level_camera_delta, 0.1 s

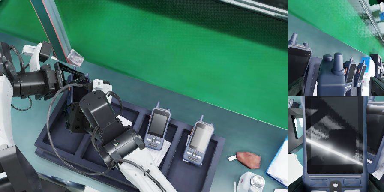R -175 787 316, -60 58 55, 75 64 15, 54. L -184 752 385, 78 52 34, 58 -81 -10, 74. Camera 949, 0 91 41, 100 0 0

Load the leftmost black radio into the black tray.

R499492500503497500480 L496505499501501506501
